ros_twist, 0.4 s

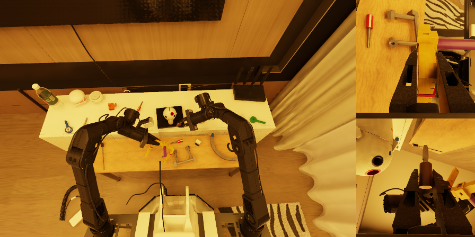R 418 -25 150, -5 80 -59, -94 -24 -24, 14. L 315 85 167, -21 -85 -49, -85 -9 52, 18. Camera 34 -14 982, 45 0 -89, -1 -100 0

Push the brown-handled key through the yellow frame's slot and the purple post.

right_twist: {linear: {x: -0.050, y: 0.024, z: 0.049}, angular: {x: 0.11, y: 0.66, z: -0.16}}
right_gripper: {position: 0.000}
left_twist: {linear: {x: 0.000, y: 0.000, z: 0.000}, angular: {x: 0.00, y: 0.00, z: 0.00}}
left_gripper: {position: 0.000}
